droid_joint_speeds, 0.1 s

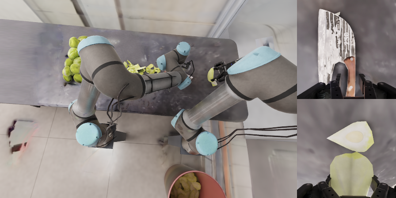R joints 45 -66 101 -88 -66 -143, 474 -430 80, -11 68 -72, -99 -4 11, 78. L joints 35 -55 91 -126 -90 -124, 487 -163 23, 0 0 -100, -93 37 0, 40. Camera 5 6 896, 30 1 -95, 7 -100 2

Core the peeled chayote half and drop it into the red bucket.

[0.01, -0.01, -0.02, 0.03, 0.00, 0.05, 0.56, 0.00, -0.05, -0.05, 0.11, 0.00, 0.00, 0.50]
